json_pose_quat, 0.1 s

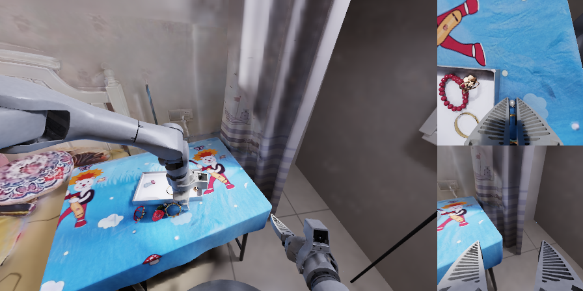R 391 -227 105, 88 -12 -47, -13 -99 0, 119. L 508 159 18, 16 2 -99, -98 -14 -16, 12. Base. Camera 49 27 670, 81 0 -59, 0 -100 0
{"right": {"position": [0.391, -0.227, 0.105], "rotation": [0.036, 0.854, -0.057, 0.515], "gripper": 0.119}, "left": {"position": [0.508, 0.159, 0.018], "rotation": [0.059, -0.752, 0.655, -0.053], "gripper": 0.012}, "base": [0.000, 0.000, 0.000]}

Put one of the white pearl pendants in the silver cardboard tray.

{"left": {"position": [0.507, 0.160, 0.031], "rotation": [0.061, -0.749, 0.657, -0.052], "gripper": 0.000}}
